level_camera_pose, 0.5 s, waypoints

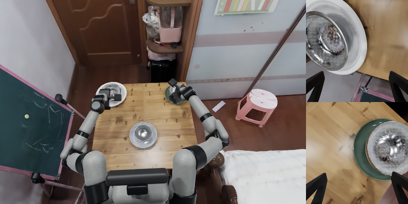R 142 1003 730, -29 84 46, 73 -11 67, 88. L -315 1025 703, -1 91 41, 4 41 -91, 89. Camera 1148, -1 83 56, 100 1 0
R536751433471584546573489567088 L421756426499591541504541409089

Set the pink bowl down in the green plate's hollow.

done
